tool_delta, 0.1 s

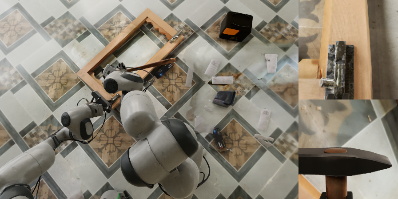R -154 930 381, 4 84 54, -20 -52 83, 21. L -268 1022 197, 39 83 41, 73 0 -69, 12. Camera 1075, 0 98 21, 100 0 0

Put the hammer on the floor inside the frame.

R514506524520503486479 L500500500500500500489
